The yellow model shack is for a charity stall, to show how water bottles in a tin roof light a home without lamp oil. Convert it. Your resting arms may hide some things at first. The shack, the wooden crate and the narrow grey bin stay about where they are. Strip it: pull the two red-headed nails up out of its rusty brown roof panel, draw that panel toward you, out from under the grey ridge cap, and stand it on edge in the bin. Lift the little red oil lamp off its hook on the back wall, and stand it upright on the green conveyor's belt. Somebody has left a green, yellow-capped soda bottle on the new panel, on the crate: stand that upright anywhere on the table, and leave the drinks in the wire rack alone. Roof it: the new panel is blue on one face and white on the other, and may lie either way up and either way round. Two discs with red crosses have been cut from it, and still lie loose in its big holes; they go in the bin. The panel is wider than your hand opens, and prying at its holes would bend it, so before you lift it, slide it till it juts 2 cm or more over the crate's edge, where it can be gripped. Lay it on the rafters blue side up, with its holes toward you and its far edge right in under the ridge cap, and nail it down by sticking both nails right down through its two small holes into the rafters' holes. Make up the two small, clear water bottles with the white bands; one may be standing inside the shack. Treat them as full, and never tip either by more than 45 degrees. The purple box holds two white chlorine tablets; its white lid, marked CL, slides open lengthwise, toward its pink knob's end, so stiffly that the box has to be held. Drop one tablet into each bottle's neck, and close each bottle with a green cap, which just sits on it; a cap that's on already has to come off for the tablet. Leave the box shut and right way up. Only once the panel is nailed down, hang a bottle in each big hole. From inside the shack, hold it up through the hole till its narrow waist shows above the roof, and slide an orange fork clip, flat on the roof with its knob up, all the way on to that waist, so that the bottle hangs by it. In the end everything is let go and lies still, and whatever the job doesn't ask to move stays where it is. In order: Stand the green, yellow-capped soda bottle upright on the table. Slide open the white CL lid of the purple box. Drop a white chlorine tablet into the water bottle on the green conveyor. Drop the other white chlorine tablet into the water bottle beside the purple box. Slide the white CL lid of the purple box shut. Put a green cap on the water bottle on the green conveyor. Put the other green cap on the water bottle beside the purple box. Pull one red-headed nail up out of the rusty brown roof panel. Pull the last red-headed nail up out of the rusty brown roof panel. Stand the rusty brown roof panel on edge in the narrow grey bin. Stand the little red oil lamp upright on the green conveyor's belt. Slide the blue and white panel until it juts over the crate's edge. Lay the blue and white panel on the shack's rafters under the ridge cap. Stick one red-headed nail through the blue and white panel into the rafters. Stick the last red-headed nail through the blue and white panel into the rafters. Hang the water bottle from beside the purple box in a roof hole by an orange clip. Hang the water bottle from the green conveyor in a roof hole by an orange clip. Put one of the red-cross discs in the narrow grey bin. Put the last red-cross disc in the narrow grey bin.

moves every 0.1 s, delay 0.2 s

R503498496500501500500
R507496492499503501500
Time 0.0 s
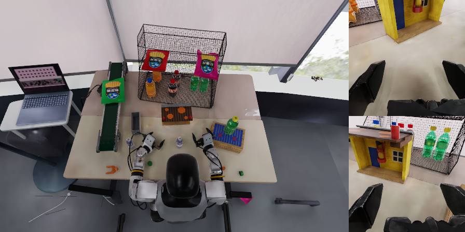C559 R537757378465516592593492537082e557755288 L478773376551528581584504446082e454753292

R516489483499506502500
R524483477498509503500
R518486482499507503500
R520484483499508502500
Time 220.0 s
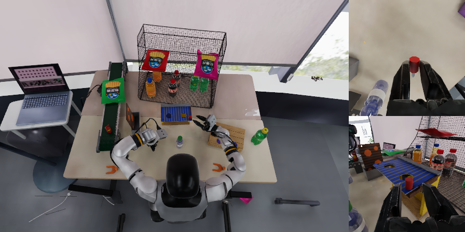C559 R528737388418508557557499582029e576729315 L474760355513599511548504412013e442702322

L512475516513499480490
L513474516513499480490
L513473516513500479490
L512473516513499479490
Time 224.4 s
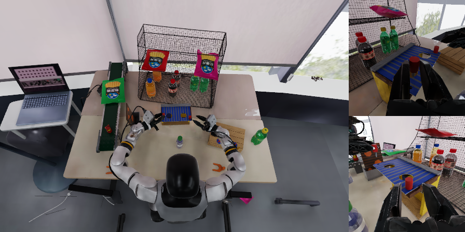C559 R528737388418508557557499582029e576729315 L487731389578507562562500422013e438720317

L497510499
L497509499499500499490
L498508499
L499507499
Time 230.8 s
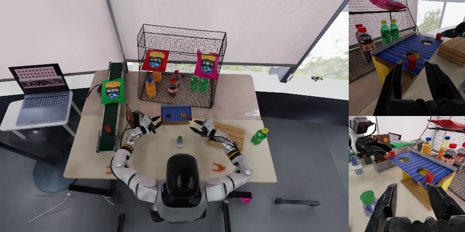C559 R524738377417520552553498585044e582724309 L484740387578507562562501422029e438724315

R479508460493494491511 L490499487497495498500
R479511459493493491510 L487503483496491499500
R484511467494494493506 L490503483496491498500
R491522477497494498505 L489504480495488498500
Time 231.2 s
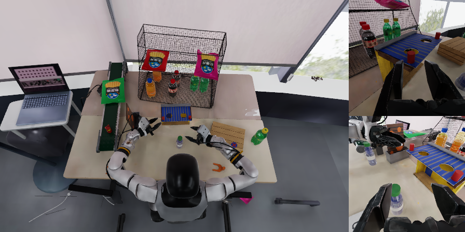C559 R518739364417533546547497588059e586719306 L480740384575509566566499425029e434722311

R497534485499493503500 L485508476494484498500
R501528493501495503500 L490506480495488498500
R504527501503495504500 L493503483497489497500
R507532505504495507500 L490505483496488498500
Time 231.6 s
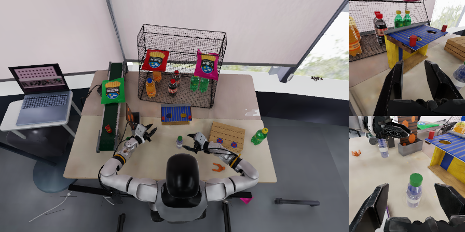C559 R515746356415536538541500591065e586721304 L474743376563514576578495437029e429718302

R510540506504494509500e483539498 L486510479494486499500
R512542507505494508500 L486511476493486499500
R513542507506494508500 L484513474493484499500
R511534506505496506500 L486511478494486499500
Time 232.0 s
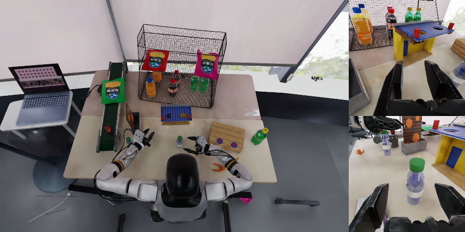C559 R516757357409525533534502594066e582732303 L470744370550517585586492450029e427714296

R510528503503497504500 L486512475494485499500
R509521502503497503500 L482515471492483499500
R504513501502498502500 L479517466491480499500
R503507500 L479516465491480499500
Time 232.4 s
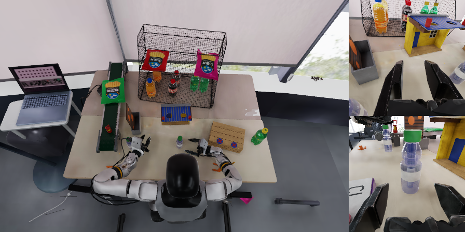C559 R518768359405515529529500596066e573741305 L463748363533523592594488469029e426710292

R502502499 L479517464491480500500
L479517464491480500500
L479517464491479499505
L478518463491479499505
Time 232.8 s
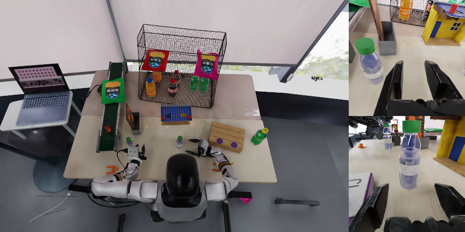C559 R520770359405514528528499596066e570743306 L455753352508532594599486496029e426708288

L479519462490479499500
L480519462490480499500
R499501499 L480519461489480499500
L479519460489479499500
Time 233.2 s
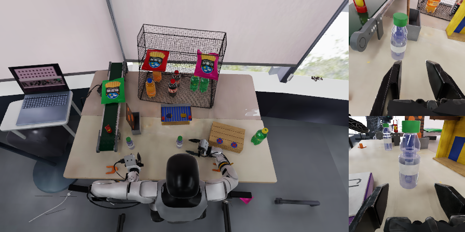C559 R520770359405514528528499596066e570743306 L446758341483540590596487524033e425710285

L479519460489479499500
L480519461489480499500
L487514472492487499500e501506487
L485514478492487499500e501504489
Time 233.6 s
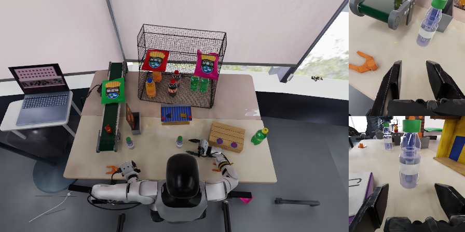C559 R520770359405514528528499596066e570743306 L438763330461548579587490549033e425712283

L483513484492487499500
L483513486492487500500
L484514486492488500500
L487513489493490499500
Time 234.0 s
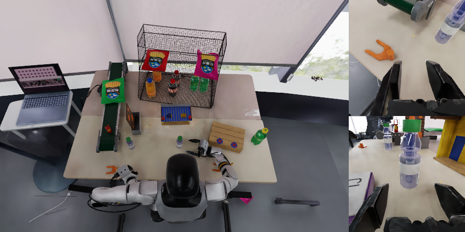C559 R520770359405514528528499596066e570743306 L433766324450553569578492563033e426714280

L488513490493492499500
L490512490493493499500
L491511491493494499500
L494509491494496499500
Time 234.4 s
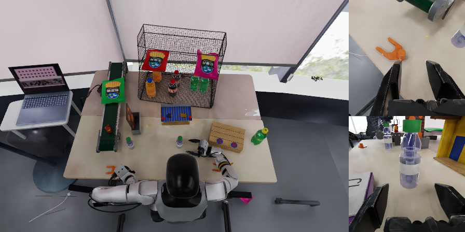C559 R520770359405514528528499596066e570743306 L428768324442555560570495572033e426715281

L494509491494496500500
L493508491494496500500
L493509491494496500500
L496508490494498500500
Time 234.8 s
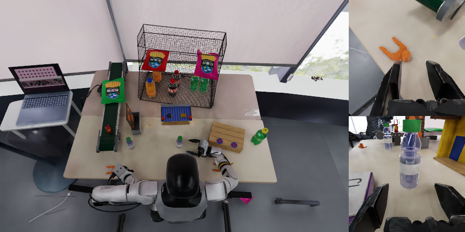C559 R520770359405514528528499596066e570743306 L425769324439557556565496576033e426715282

L498507491495499500500
L500506491496500500500
L501506491496500500500
L501505491496500500500
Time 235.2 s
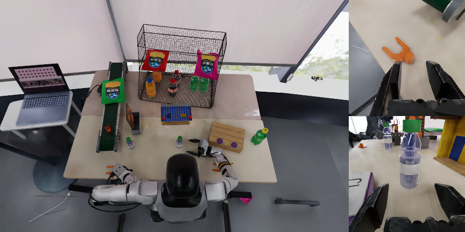C559 R520770359405514528528499596066e570743306 L424770324438558553563497578033e426715282

L501505492496501500500
L501504493497501500500
L501503496
L501501498
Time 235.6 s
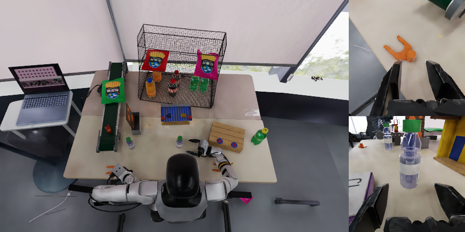C559 R520770359405514528528499596066e570743306 L424771322438559551563499578033e426715282

hold
hold
hold
hold
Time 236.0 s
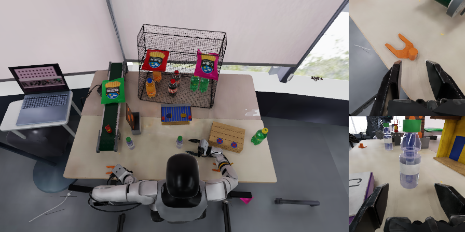C559 R520770359405514528528499596066e570743306 L424771322438559551563500578033e426715282

R497500501 L499501501
R494501502 L498502502
R486502503 L495505504
R481504504 L492507504
R486504503 L493506503
R488503503 L493506504
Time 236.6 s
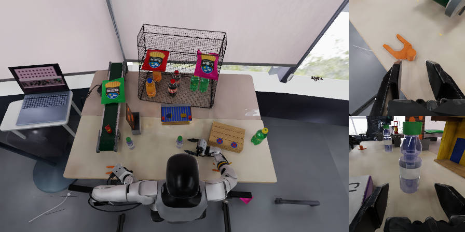C559 R516770360405513528528499596066e569744307 L424772323439559552564499577033e426715282

R489504503 L493506505
R487504502500499500500 L492506505
R490504502 L493504504
R493503502 L493504505
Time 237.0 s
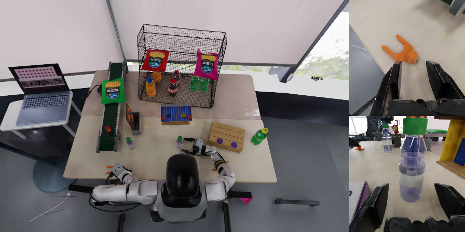C559 R511770361405513527528499596066e566744309 L422774324439560552564499577033e426716282

R494502501 L493505505
R494502500 L492505505
R496502500 L494503503
R497502500 L495502503
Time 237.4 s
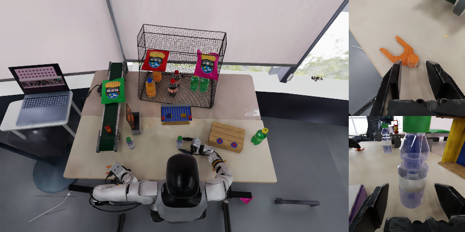C559 R509771362405512527527499596066e564745310 L420776325439560552564499577033e426716283

R498502500 L495502504
R499501499 L496502503
L496501502
R499501499500500499460 L498500501
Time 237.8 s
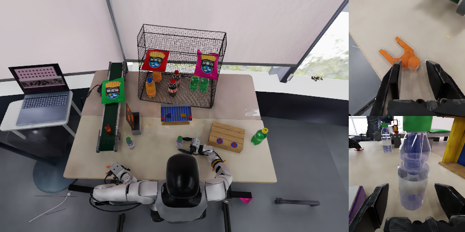C559 R508771362405512527527499596066e564745310 L419777326439560551564500577033e426716283

R499501499500500499460 L497499502
R500501499500500500460 L497499501
R500501499500500500460 L497499501
R500501499500500500460 L498499501
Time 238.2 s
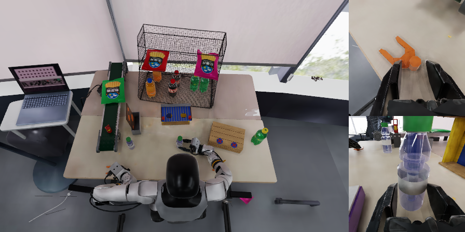C559 R508771362405513528528498596040e564745310 L419777326439560551564500577033e426717283

R501501500500500500460
L499499501500499501466
L499500501500499500466
L500500500500499500480
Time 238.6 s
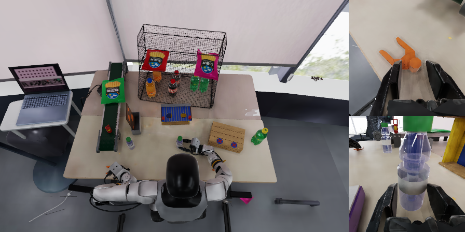C559 R508771362405513528528498596040e564745310 L418777326438560551563499578027e426717283

L501501499500500500486
L501500500500500500486
L501500500500500500486
hold
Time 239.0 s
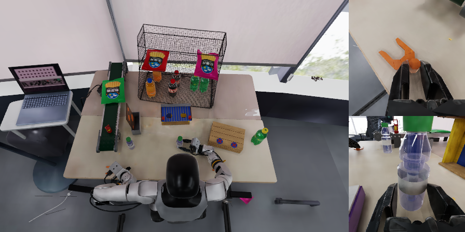C559 R508771362405513528527498596040e564745310 L418777327438560550563500578014e426717283

hold
hold
hold
R500500500 L501498500
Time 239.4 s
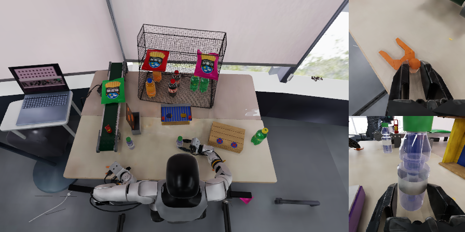C559 R508771362405513527527498596040e564745310 L418777327437560550562500578014e426717283

R500499500 L501496500
R500497500 L500491501
R500494500 L499487500
R499491500500501501490 L500484500501501500490
R498488502 L501483500
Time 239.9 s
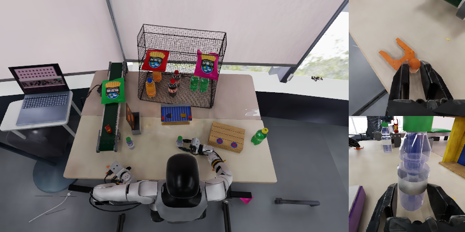C559 R508771362405514527527499596040e564745310 L419775327438560551563500577014e426715283

R496482507501506502490 L505484503503506500490
R495477512502510503490 L510487504504510499490
R494473516503515504490 L516489506506516499490
R493472519503518504490 L519489508507520499490
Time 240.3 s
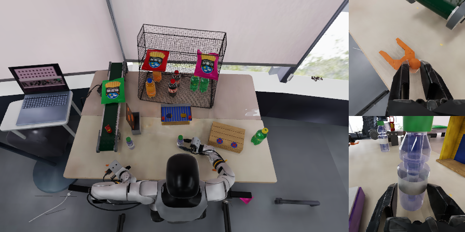C559 R509770363407517532533501595040e567744309 L420770327440559554566499575014e425710284

R496475521503521504490 L521490509508522500490
R500478521504521503490 L522490509509522500490
R503484520504521503490 L521491509509522500490
R505487519505521502490 L521491508508522500490
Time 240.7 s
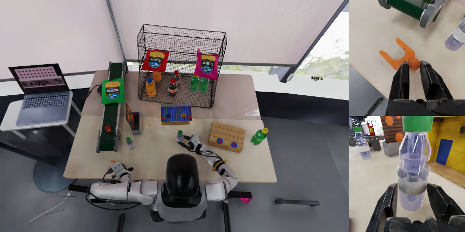C559 R509766369416517552553503585040e570744306 L426767330455555571581492557014e425707283

R507493517505522502490 L522490508507522501490
R509496515505521502490 L525490508507522501490
R508497513505518502490 L528489509506522502490
R508497513505515501490 L531488510505522502490
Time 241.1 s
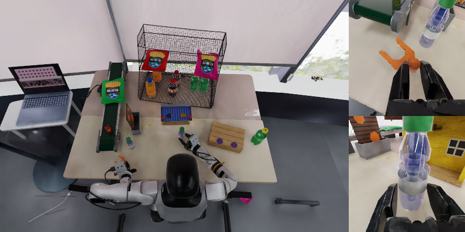C559 R511768375433518572574502567040e568746304 L435764333476547585593487533014e426706283

R505495513505510501490 L534487511504523503490
R502491513506506502490 L537487512504523503490
R500490516505503502490 L537487512504523503490
R499490519504501502490 L537487511504523503490
